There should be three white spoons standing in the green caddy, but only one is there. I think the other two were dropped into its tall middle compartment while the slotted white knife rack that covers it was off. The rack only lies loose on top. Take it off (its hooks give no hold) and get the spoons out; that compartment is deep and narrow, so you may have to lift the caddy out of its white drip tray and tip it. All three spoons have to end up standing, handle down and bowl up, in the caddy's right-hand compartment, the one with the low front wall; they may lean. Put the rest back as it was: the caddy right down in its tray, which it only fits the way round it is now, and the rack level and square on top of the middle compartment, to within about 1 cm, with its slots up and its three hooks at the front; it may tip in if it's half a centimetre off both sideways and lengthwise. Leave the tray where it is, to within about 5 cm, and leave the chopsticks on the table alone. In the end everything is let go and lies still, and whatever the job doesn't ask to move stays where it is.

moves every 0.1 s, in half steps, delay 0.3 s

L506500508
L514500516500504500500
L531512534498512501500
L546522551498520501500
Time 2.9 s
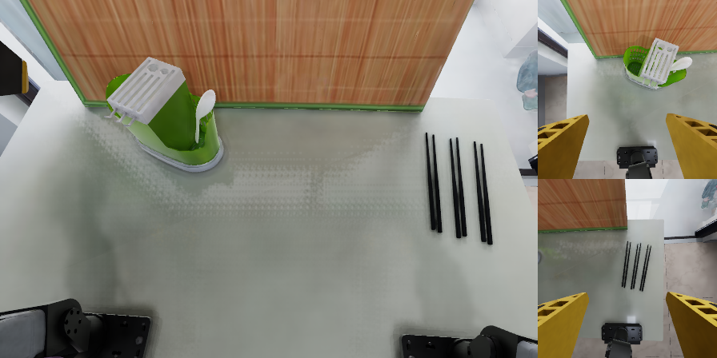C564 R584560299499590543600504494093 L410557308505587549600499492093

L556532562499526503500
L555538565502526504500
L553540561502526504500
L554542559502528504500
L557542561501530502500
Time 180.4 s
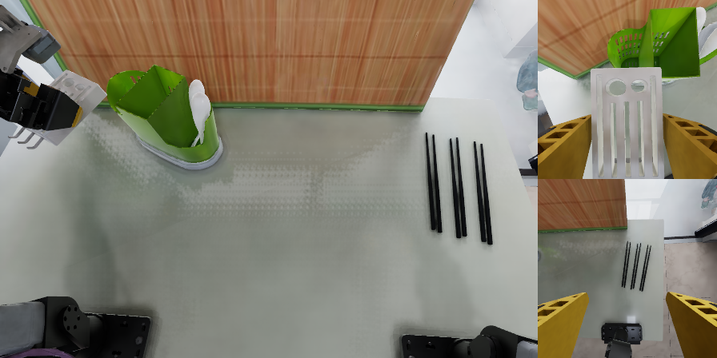C564 R584560299499590543600503494093 L408586325523588541587500451076

L564448534507494501490
L550458532504494500490
L546468538504492500490
L546472542504492500490
L559470550505494502490
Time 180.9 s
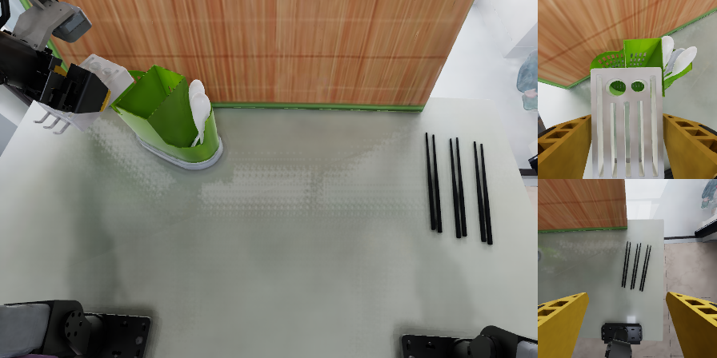C564 R584560299499590543600503494093 L422580328524588541587500450076

L548466546507494501490
L539480541507494501490
L530492537507492501490
L527496534509494500490
L517500532511494499490
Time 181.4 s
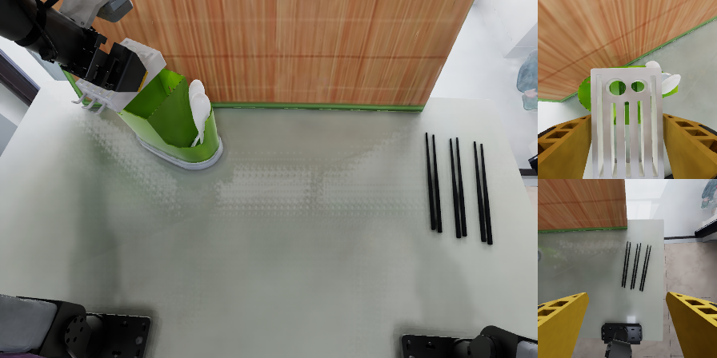C564 R584560299499590543600503494093 L434579336524589540587499450076

L504500527514494498490
L497504521513496499490
L496508515511496499490
L496498515512498501490
L496494515513498500490
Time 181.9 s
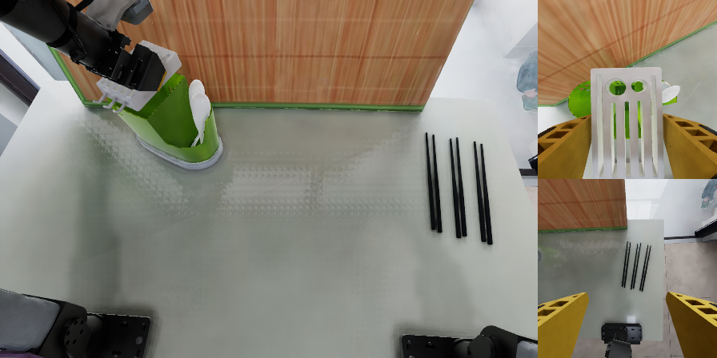C564 R584560299499590543600503494093 L439584339523589539587498451076

L496490515513498500490
L497492512511498499490
L497488512513498500490
L497486512513498500490
L496484511511498499490
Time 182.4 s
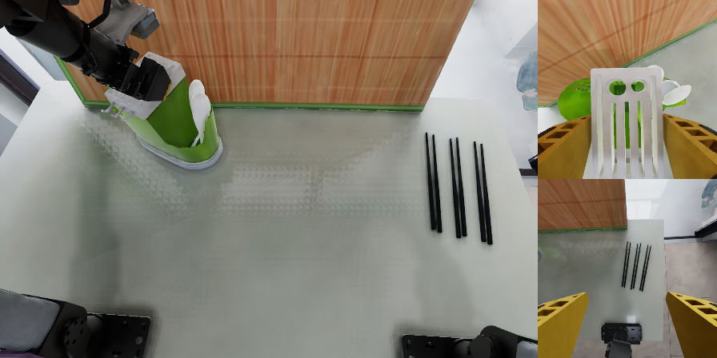C564 R584560299499590543600503494093 L439589339523589539588498452076

L497476512513498499490
L497474512513498499490
L496474511513498499490
L495474509511498499490
L497474508511498499490
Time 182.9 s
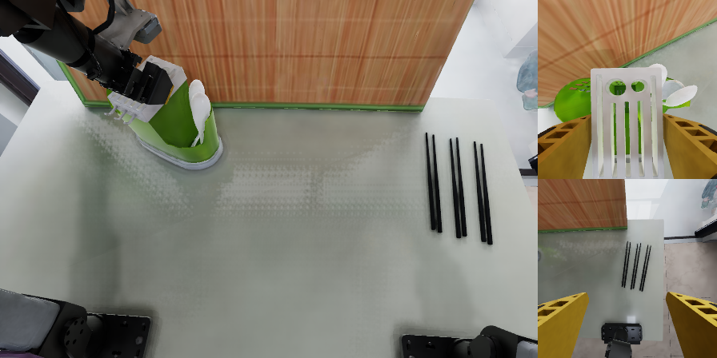C564 R584560299499590543600503494093 L439591339523589539588499452076

L497474508511498499490
L497474508511498499490
L497474508511498499490
L497474508511498499490
L497474508511498499490
L496476506511498499490
L495476504509498500490
L496480502506500499490
L496484502
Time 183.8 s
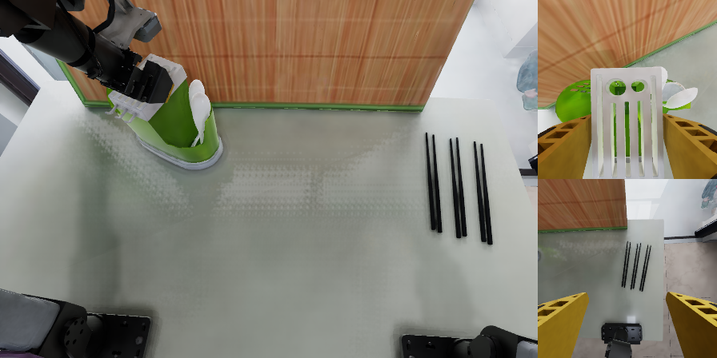C564 R584560299499590543600503494093 L439590340523589540588499452076

L498486501
L498484501
L498486501
L498486501
L498486501
L498486501
L498486501
L498486501
L498486501
L498488501
L500492500
L501494502
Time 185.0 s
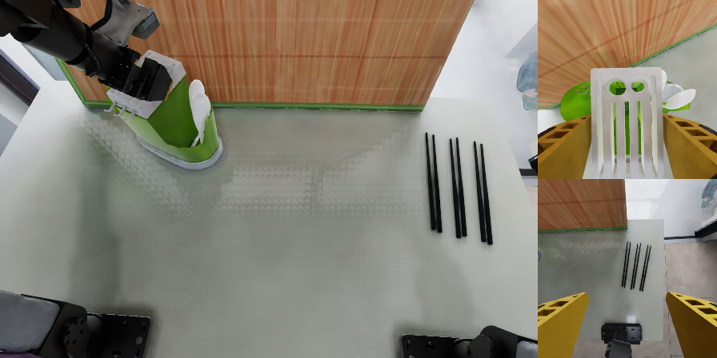C564 R584560299499590543600503494093 L438589340523588542588500452076

L501496502
L501494502
L497498504
L495500503500498500490
L493500503
L491502504
L491504504
L494506505
L494512505496498502490
L495518504
L496520506
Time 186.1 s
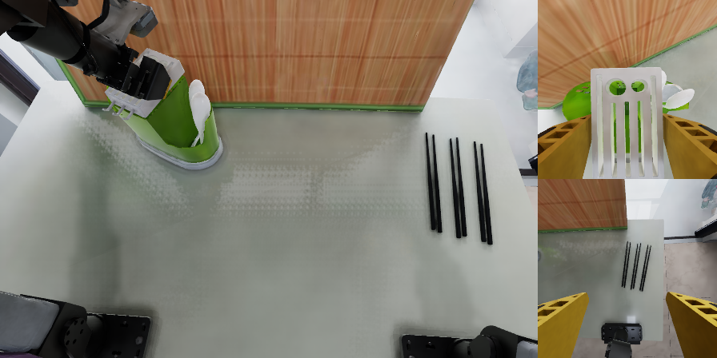C564 R584560299499590543600503494093 L438588340523588543588500453076

L496522506494500501490
L496522506494500501490
L495522504494498501490
L495522504494498501490
L495522504494500501490
L495522504494500501490
L495522504494498501490
L495522504494498501490
L495522504494498501514
L495522504494498501514
L495522504494500501512
L495522504494500501500
L495520504494500501500
L498520505
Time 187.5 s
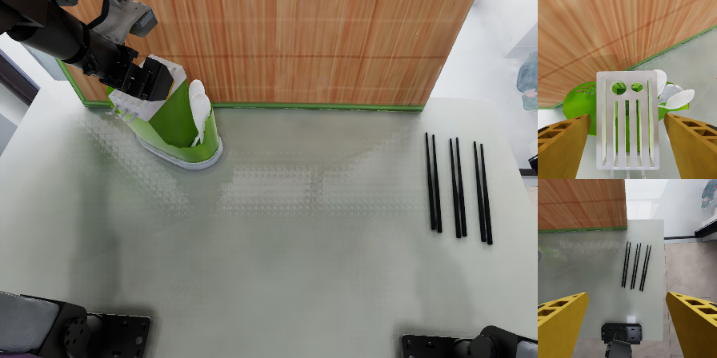C564 R584560299499590543600503494093 L438588341523587543588500453088

L500518504495500503505
L499518503496500502505
L499516503
L499516503
L499516503
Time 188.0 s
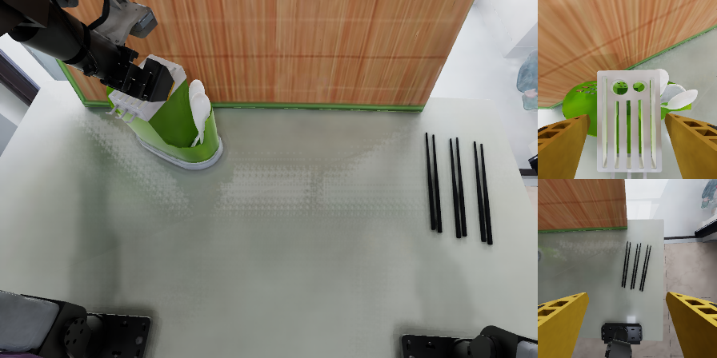C564 R584560299499590543600503494093 L438589341522588542588500453092

L499516503
L497500499
L496482497
L495460494
L492442488
L485444472497500499500
L476452454496500497500
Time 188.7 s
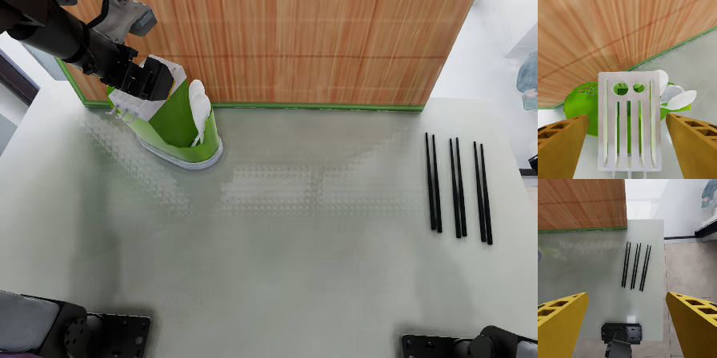C564 R584560299499590543600503494093 L438587341522587543588500453093

L473458438500502496500
L477448431507504492500
L486454432507506492500
L491468438505508491500
L495486452501508493500
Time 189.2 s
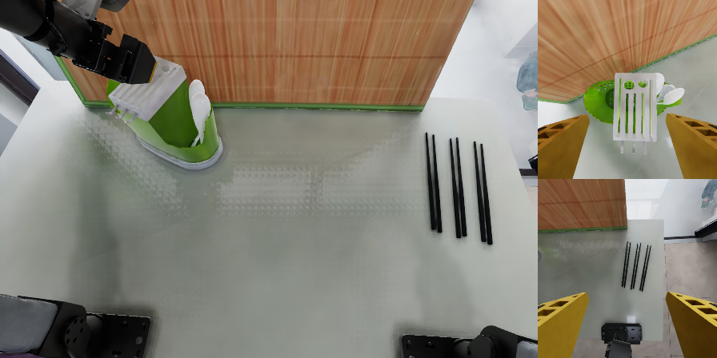C564 R584560299499590543600503494093 L433576339522585548590502456093

L498498459497508495500
L503502468496510495500
L505502473496510495500
L506504475496508495500
L509504476496508495500
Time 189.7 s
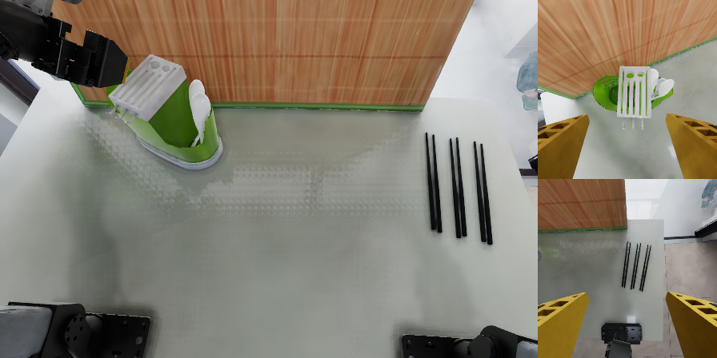C564 R584560299499590543600503494093 L430569332524581554590502457093

L509504476495508498500
L508502479496508497500
L508504479495508498500
L508504479495508498500
L508504479495508498500
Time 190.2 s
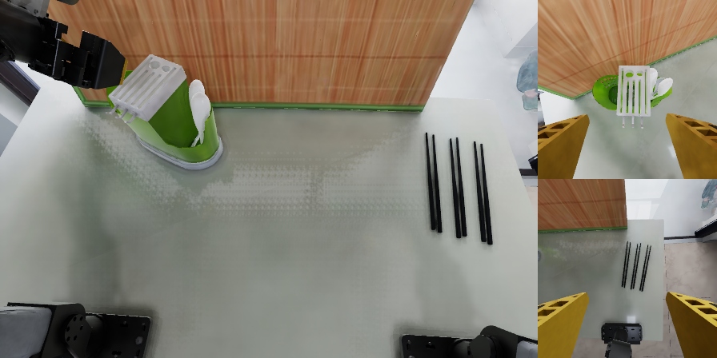C564 R584560299499590543600503494093 L430569331525581554590502456093

L509504481496508497500
L509502481496508497500
L507502481496506497500
L506504484496504497500
L504504485496504497500
L505504487496504497500
L505504487496504497500
L505502487
L505504487496504497500
L505504487
L505502487
L505504487
L505504487
L505504487
L505504487
L505504487
L503502488
L503502492
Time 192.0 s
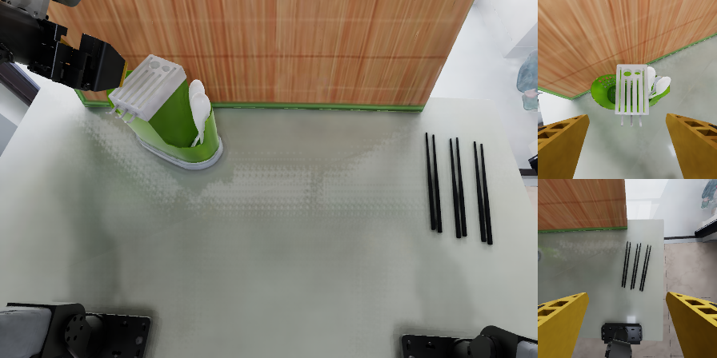C564 R584560299499590543600503494093 L430569330526581553589501455093

L500500496
hold
hold
hold
hold
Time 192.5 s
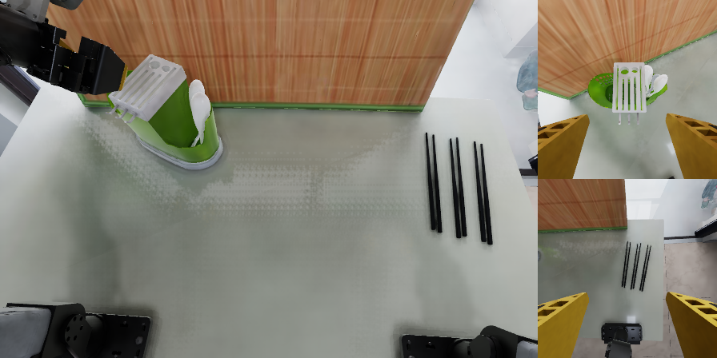C564 R584560299499590543600503494093 L431569329527581552589500454093

hold
hold
hold
hold
hold
